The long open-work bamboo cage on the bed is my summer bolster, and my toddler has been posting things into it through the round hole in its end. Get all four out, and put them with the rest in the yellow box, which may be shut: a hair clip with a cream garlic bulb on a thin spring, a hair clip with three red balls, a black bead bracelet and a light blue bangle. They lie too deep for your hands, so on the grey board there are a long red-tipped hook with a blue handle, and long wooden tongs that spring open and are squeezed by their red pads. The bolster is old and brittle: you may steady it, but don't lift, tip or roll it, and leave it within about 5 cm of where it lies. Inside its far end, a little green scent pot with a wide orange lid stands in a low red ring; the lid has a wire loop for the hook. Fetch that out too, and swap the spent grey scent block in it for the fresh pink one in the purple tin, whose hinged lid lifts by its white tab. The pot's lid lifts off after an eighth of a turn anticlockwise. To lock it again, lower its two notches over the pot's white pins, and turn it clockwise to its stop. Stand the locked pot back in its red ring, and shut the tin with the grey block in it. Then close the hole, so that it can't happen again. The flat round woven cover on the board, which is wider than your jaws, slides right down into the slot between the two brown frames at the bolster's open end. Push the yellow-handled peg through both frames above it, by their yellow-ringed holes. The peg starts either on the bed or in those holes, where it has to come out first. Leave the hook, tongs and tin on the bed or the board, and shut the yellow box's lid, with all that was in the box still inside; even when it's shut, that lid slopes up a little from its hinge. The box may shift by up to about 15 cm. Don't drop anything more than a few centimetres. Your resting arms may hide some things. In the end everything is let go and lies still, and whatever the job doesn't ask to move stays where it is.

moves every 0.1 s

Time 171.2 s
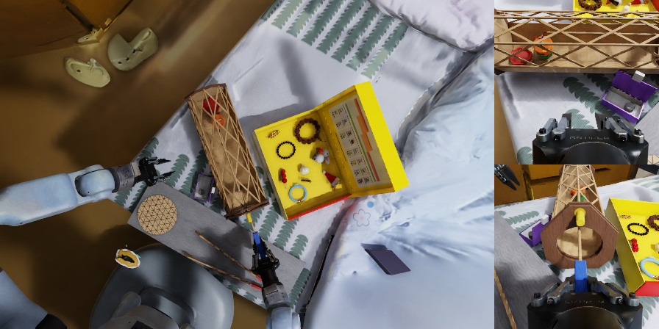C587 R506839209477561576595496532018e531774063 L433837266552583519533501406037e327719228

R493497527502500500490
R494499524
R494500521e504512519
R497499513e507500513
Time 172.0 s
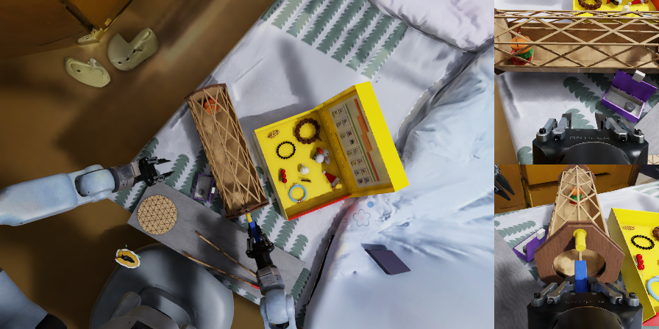C587 R502839222477560576595496532018e532784074 L433837266552583519533501406037e327719228

R499500508e507495509
R501500505
R500500505
R499500507
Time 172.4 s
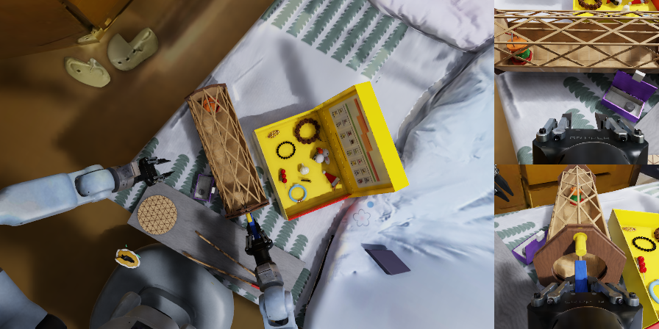C587 R501839224477561576595495532018e533783076 L433837266552583519533501406037e327719228

R500500506e506495506
R501500503e506492503
R502500500
hold
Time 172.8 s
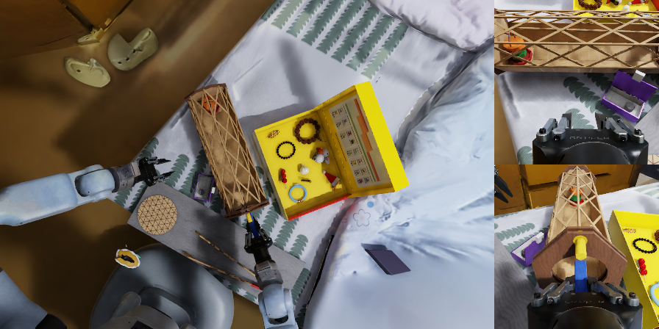C587 R501839225477560576595495532018e535782078 L433837266552583519533501406037e327719228

hold
hold
hold
hold
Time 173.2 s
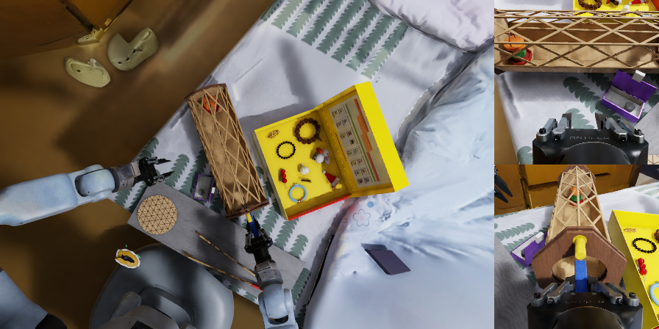C587 R501839225477561576595495532018e535782078 L433837266552583519533501406037e327719228

hold
hold
hold
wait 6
R501502500501499501490
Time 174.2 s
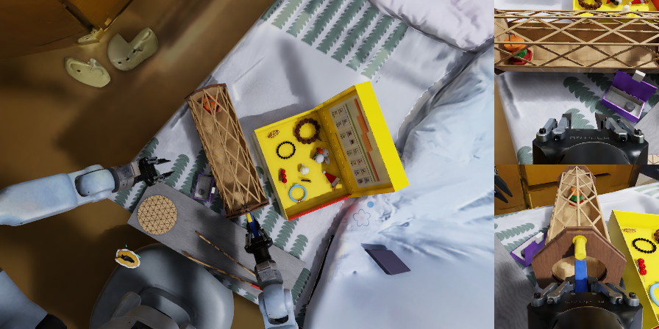C587 R501838225477560577595495532018e535782078 L433837266552583519533501406037e327719228

R501504499
R502508497
R501508497
R500505498e505494502
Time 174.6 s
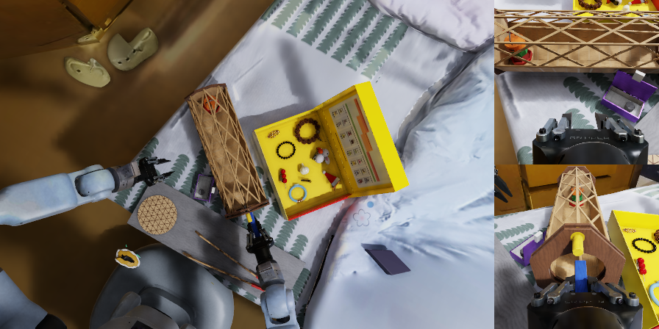C587 R501840225476559577595496532018e535782077 L433837266552583519533501406037e327719228

R499503499e505493502
hold
hold
hold
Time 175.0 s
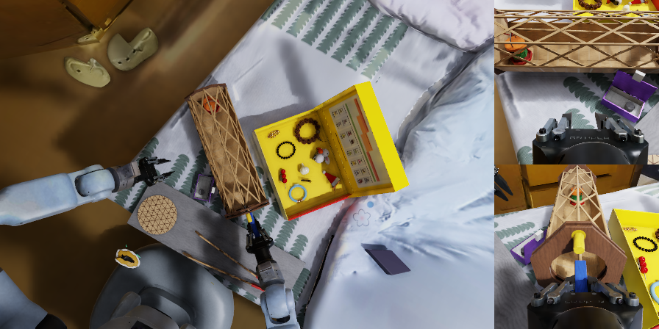C587 R501841225476560577594496533018e536780078 L433837266552583519533501406037e327719228

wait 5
R500504500
R500507500
R500508500
R499509499
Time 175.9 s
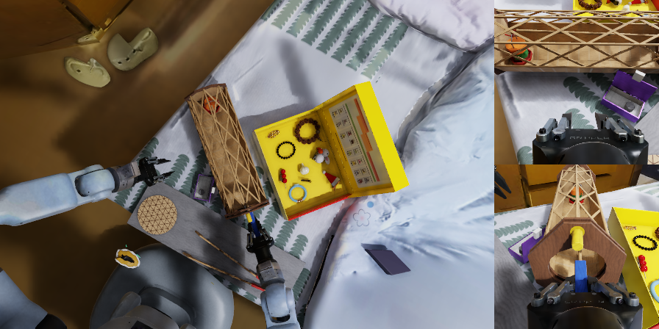C587 R502842225477559577595495532018e536781078 L433837266552583519533501406037e327719228

R499506499
R498503499498500500490e505494504
R498500500497500499490e507493507
R499498500496500498490
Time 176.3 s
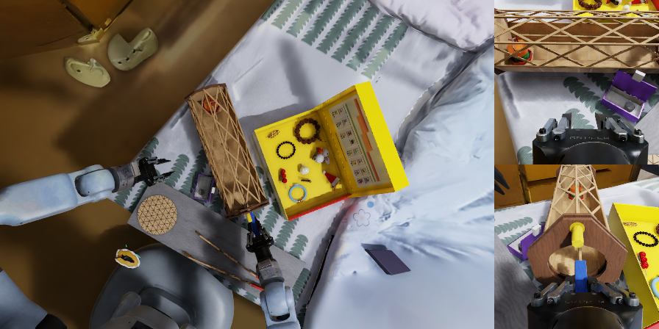C587 R502844225477562575595496532018e537780080 L433837266552583519533501406037e327719228

R497497501497500498490
R497497501
R497498500
hold
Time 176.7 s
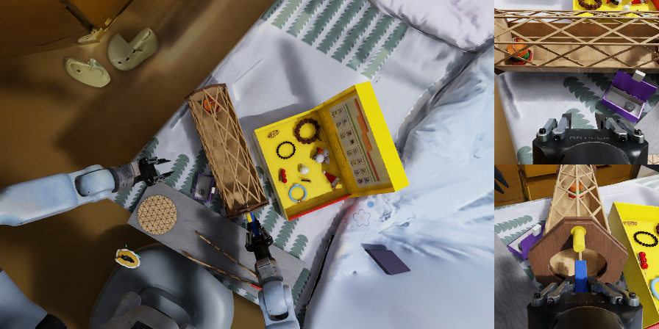C587 R501843225478564574595495532018e538779080 L433837266552583519533501406037e327719228

hold
R499502498
R499503497
R501502490
R504501483e506480489
R506501480e507476486
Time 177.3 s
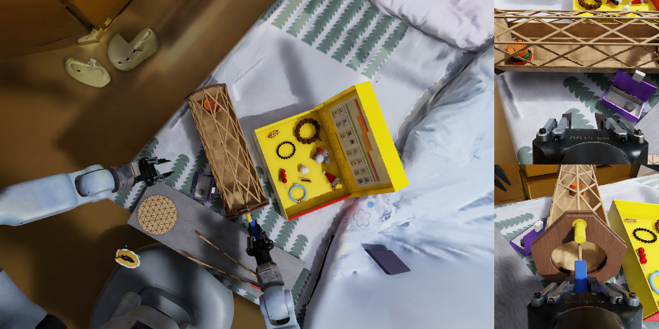C587 R503843221478563574595495532018e539775078 L433837266552583519533501406037e327719228

R506501482
R502500488
R501501489
R501499490
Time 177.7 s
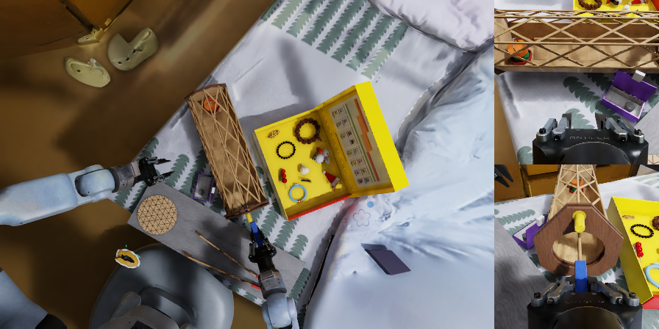C587 R504843217478563574595495532018e540770074 L433837266552583519533501406037e327719228

R503501490
R501500492
R500500494
R500500494
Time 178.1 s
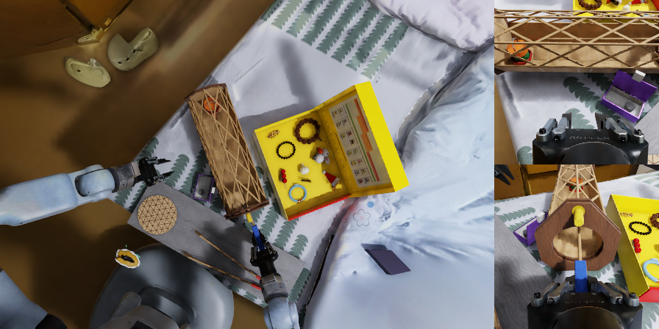C587 R506843213479564574595495532018e540766072 L433837266552583519533501406037e327719228

R501500493
R501501492
R500501495
R498500498
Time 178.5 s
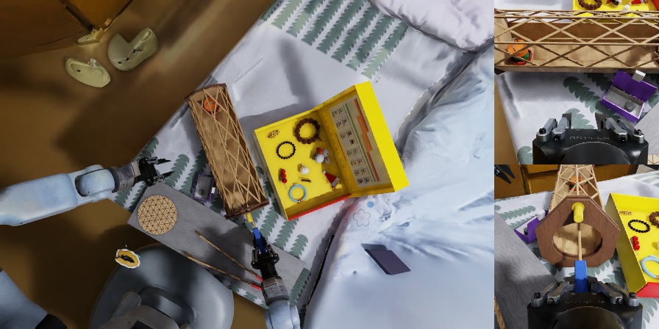C587 R506843211479564574595495532018e540764070 L433837266552583519533501406037e327719228

R498500499
hold
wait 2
R503498488499499500490
R507495477
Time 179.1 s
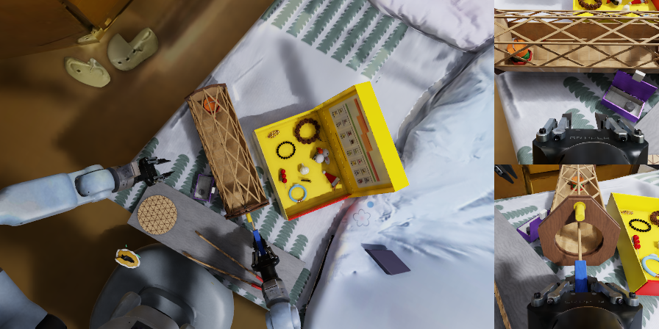C587 R506843209478564574594495533018e540762069 L433837266552583519533501406037e327719228

R510494469
R508494466
R509494464499500499490
R506497474
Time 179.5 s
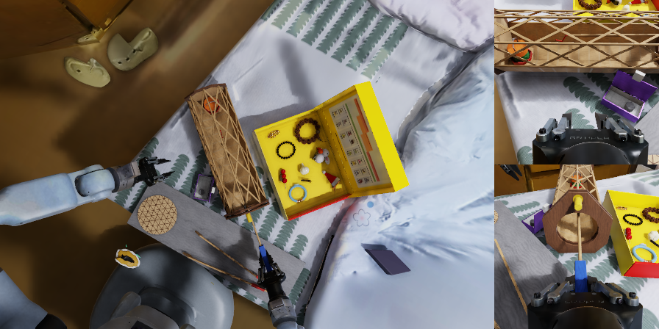C587 R512839196479564574594494533018e540742063 L433837266552583519533501406037e327719228

R505498474498500500490
R508496470
R511496464498500499490
R506499474
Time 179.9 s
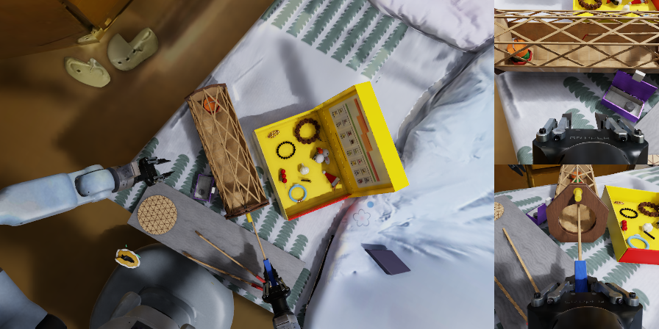C587 R515837184479565573594494532018e539725062 L433837266552583519533501406037e327719228

R506498474
R509496469498500500490
R512497463497500499490
R507498475
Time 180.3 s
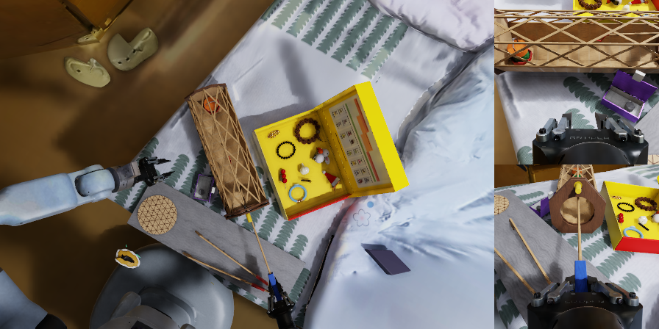C587 R519835173480566572594494533018e536711063 L433837266552583519533501406037e327719228

R507499474498500500490
R509496469
R513496463497500500490
R510499473
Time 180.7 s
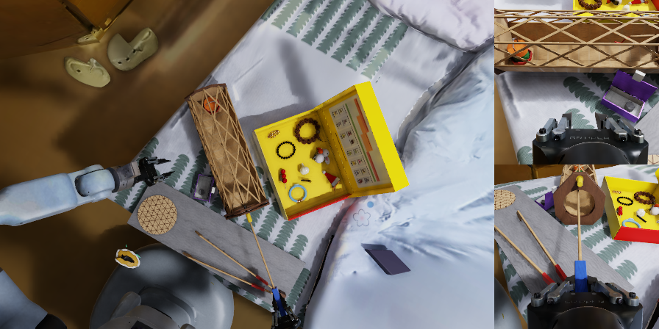C587 R522833162479568570594495533018e532701064 L433837266552583519533501406037e327719228

R511498474
R511496469499501499490
R515497462497501498490e489477506
R510498474
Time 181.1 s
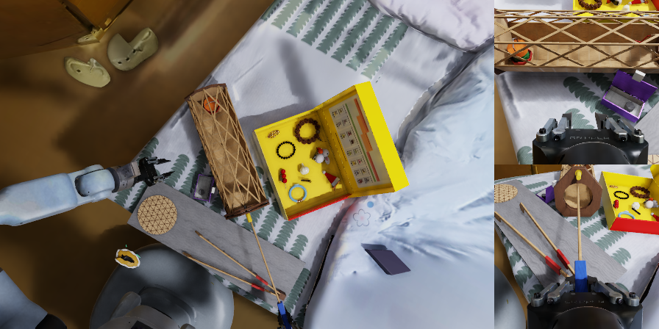C587 R526831150480569570594494533018e528694066 L433837266552583519533501406037e327718229

R510498474 L507501494500503503493
R510496469498500500490 L514501489500507505493
R515497462497500499490e487490492 L520500486500508505495
R511498474e488497486 L513500491500505503500
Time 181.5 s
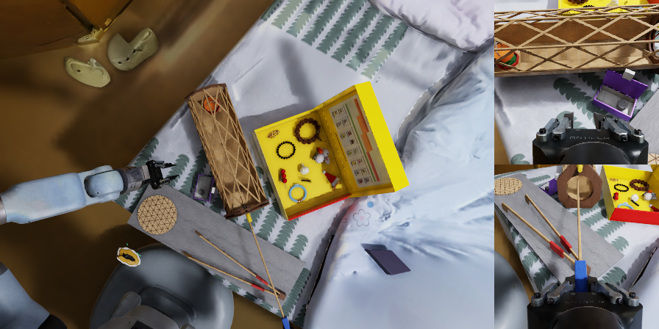C587 R530830139480571568594495533018e525689065 L437837262548586515525502403032e334716232

R512497476 L513501490500505503493
R512495471499501499490 L515502488500507504493
R516496462497501499490e485494487 L520500486500508504494
R511497474e485500481 L513500491500505503500
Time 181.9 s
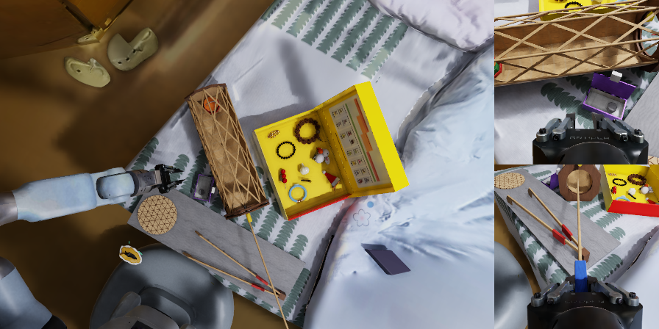C587 R534828127480572567594495533018e521688061 L443837258545589511517504401026e342713235

R513496479499498499490 L517501487499507504492
R512495475499494499490 L523502481499510507493
R512498485498490498490e495510484 L531501478500512507489
R507501501498486498490e498518480 L530501478500513507492
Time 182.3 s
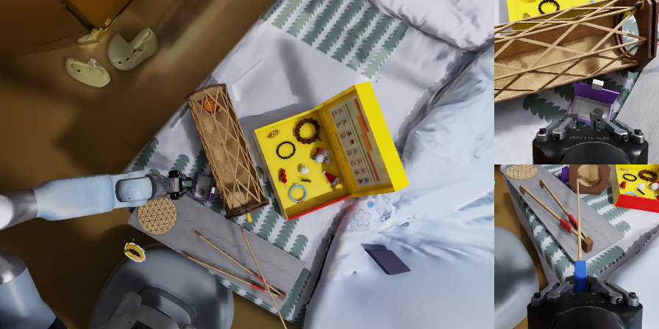C587 R536827120473574562590496544018e519690057 L452838251538593504502503400018e356710238

R503501523501484499490 L529502478500513508490
R501503529501484500490 L530501480500512507493e555485501
R498506534501487501490 L528501481500511506493e553484497
R498508534501489501490e517534495 L523501485501510507500
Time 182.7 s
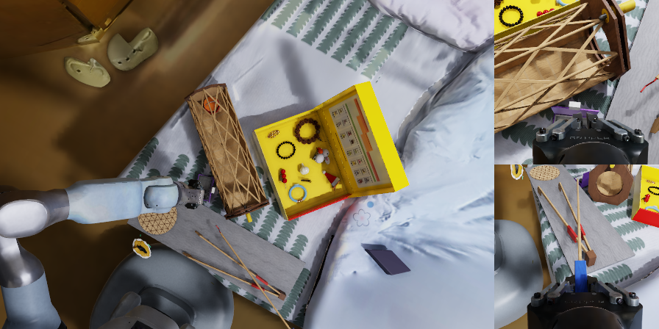C587 R535829132460573556579496561018e524700055 L462839242528596498485502401007e375705238

R498507526501492501490e512529494 L516500490500507505500
R500506529502494501490 L513499493500504502494
R498509531501494501490 L508501496500503502495e525488492
R496509535501494502490 L509501494500504502500e528487490
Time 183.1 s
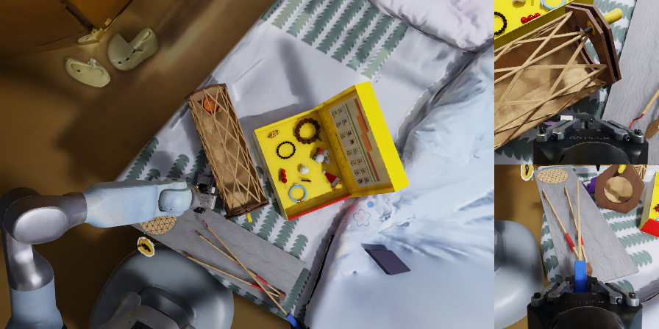C587 R533832144453571552573497569018e530712055 L467839239524597496478501402000e385703237

R497509535501494502490 L504500500
R497510536502494501490
R497510536502494502490
R498506525501496501490 Le506494496
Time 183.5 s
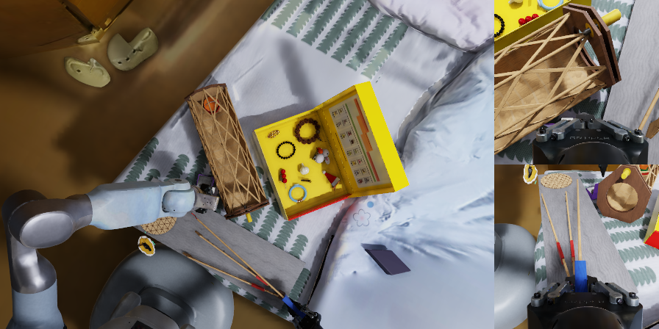C587 R530836157447569549566498575018e537727058 L468839239523597496477501403000e389701235

R499506526501497501490 Le507493495
R497509530501496501490
R494510537502495502490
R498506526501496501490
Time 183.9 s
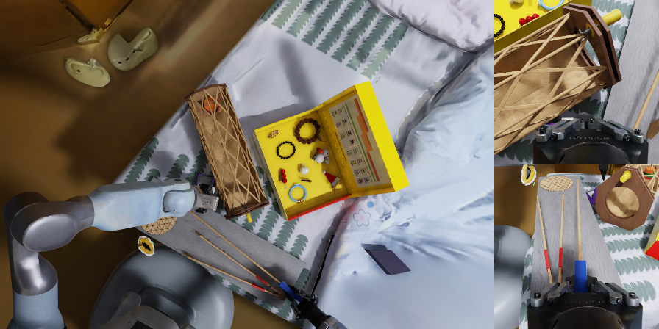C587 R528840168442567546562499579018e541740063 L468839239523597496477501403000e390700234

R498507526501497502490
R495511529501496502490
R491513535502495502490
R497508524502497501490
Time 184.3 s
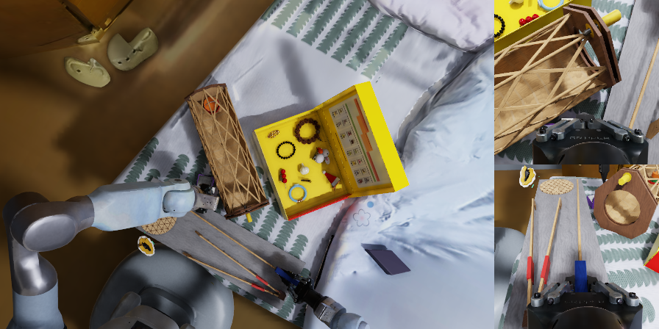C587 R525844179437565544556499583018e543753071 L468839239523597496477501403000e390700234

R496514517502499502490
R493524515501498502490
R491520511
R498515505
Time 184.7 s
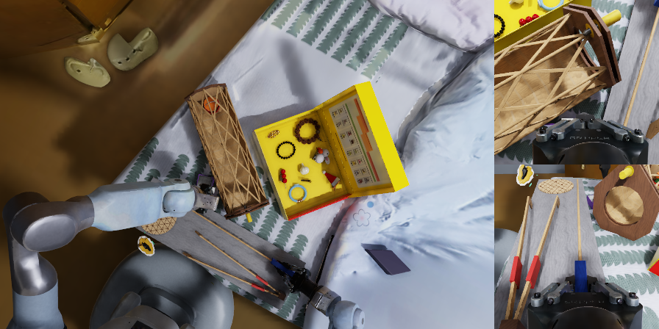C587 R522850184435563543554499584018e544760076 L468839239523597496477501403000e390700234

R503515501
R500515501
R500512499
R500506500500501501540 Le503497498
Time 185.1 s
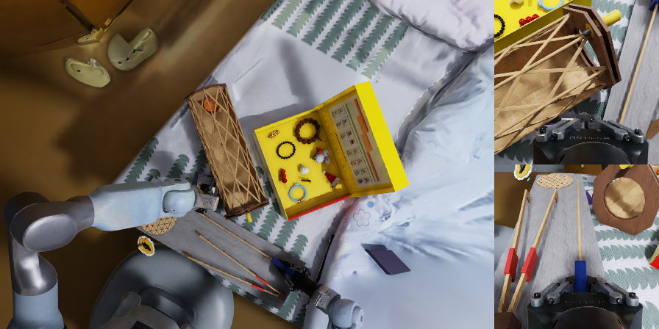C587 R522855184435562543555499584020e544763078 L468839239523597496477501403000e390700234

R500504500500501500540 Le503497498
R500503500500500500536
R500502499500500500517e498505499
hold
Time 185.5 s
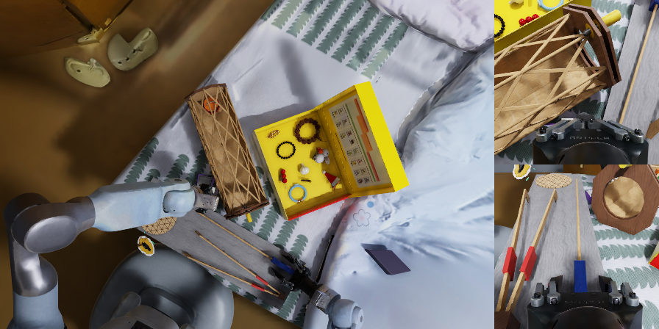C587 R523855184435562544555498584057e543763078 L468839239523597496477501403000e391699234

hold
R499502499
R499502499
R502492498
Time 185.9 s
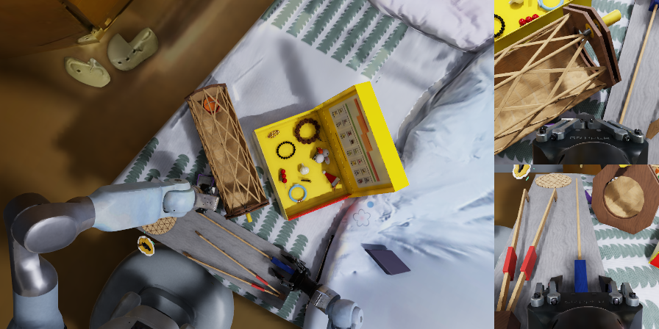C587 R523855184435562544555499583057e543763077 L468839239523597496477501403000e391699234

R504483497
R506480498
R503487500
R502490499
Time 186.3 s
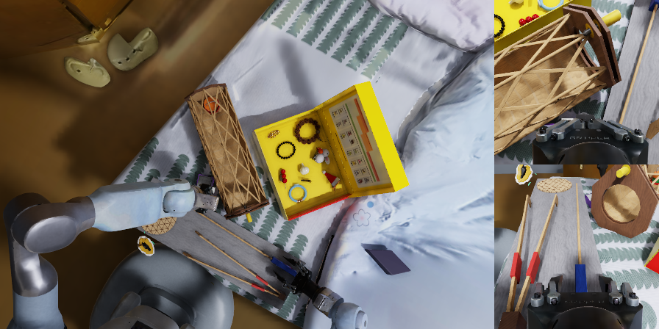C587 R524850183435562544555499583057e543760075 L468839239523597496477501403000e391699234

R503489499
R504489500
R503490500
R502491500
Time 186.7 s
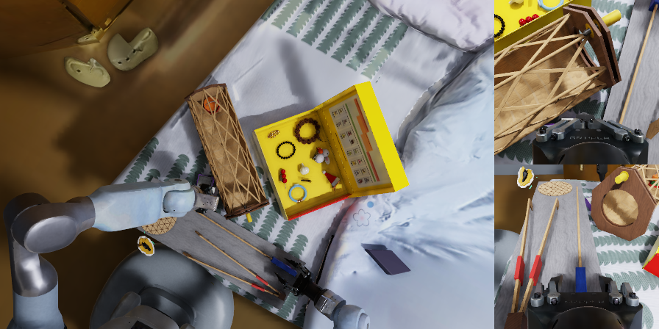C587 R525846182435562544555499583057e543759074 L468839239523597496477501403000e391699234

R503491500
R502491500
R502493500
R501496501
